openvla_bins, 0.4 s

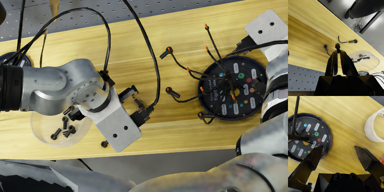R 231 -44 729, 13 -4 99, 82 -56 -13, 82. L -47 34 766, 26 31 91, -81 59 3, 7. Camera 697, -33 -40 -85

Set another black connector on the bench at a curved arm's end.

128 128 128 128 128 128 255 134 132 129 128 129 130 2
